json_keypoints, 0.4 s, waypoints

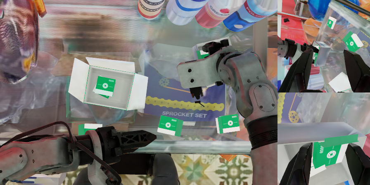R 389 -178 34, 24 8 -97, 92 29 26, 40. L 220 -38 124, 9 -90 -43, -33 38 -86, 43. Camera 301 3 699, 1 -5 -100, 3 -100 5
{"right": {"points": [359.7, -188.1, 149.9, 360.8, -186.6, 26.2, 416.6, -169.2, 41.7]}, "left": {"points": [209.1, 69.8, 175.6, 210.0, -26.0, 96.7, 231.0, -49.8, 151.1]}}

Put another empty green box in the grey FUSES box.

{"right": {"points": [366.3, -187.1, 162.1, 370.4, -185.9, 39.1, 420.5, -170.2, 52.9]}, "left": {"points": [209.1, 69.7, 175.7, 210.2, -26.2, 97.2, 230.9, -49.8, 150.9]}}
